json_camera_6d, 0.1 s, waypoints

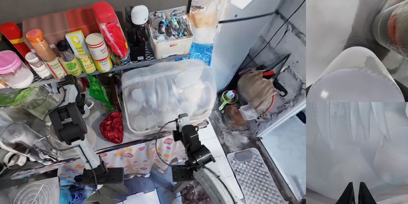R 128 111 924, -23 -48 85, 96 -24 12, 8. L -422 40 1039, -18 45 87, -15 -89 43, 72. Camera 980, -1 -52 -85
{"right": {"position": [0.128, 0.111, 0.924], "rotation": [-0.142, -0.845, -0.516, 0.964, -0.237, 0.124], "gripper": 0.008}, "left": {"position": [-0.422, 0.040, 1.039], "rotation": [-0.972, 0.050, -0.231, -0.149, -0.890, 0.432], "gripper": 0.072}}

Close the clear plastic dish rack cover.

{"right": {"position": [0.129, 0.109, 0.927], "rotation": [-0.124, -0.842, -0.525, 0.967, -0.221, 0.125], "gripper": 0.007}, "left": {"position": [-0.416, 0.065, 1.035], "rotation": [-0.973, 0.056, -0.223, -0.168, -0.836, 0.522], "gripper": 0.031}}
